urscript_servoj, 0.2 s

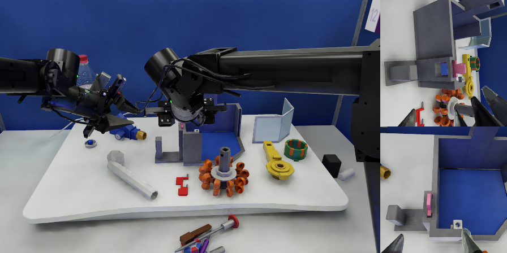R joints 48 109 100 -40 37 34, 411 -3 148, 77 -1 -63, -1 -100 0, 50. L joints -6 97 77 -23 42 -35, 427 122 149, 42 -75 -51, -7 -58 81, 35. Camera -209 29 465, 88 -6 -48, -7 -100 0
servoj([0.8435, 1.9057, 1.7453, -0.6896, 0.6514, 0.6006]) # right
rq_move(110) # right
servoj([-0.1063, 1.6901, 1.3495, -0.4017, 0.7314, -0.6148]) # left
rq_move(153) # left

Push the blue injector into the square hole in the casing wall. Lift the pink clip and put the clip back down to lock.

servoj([0.8310, 1.9443, 1.7578, -0.6175, 0.6575, 0.5726]) # right
rq_move(107) # right
servoj([-0.0896, 1.7294, 1.3658, -0.3771, 0.6260, -0.4327]) # left
rq_move(155) # left
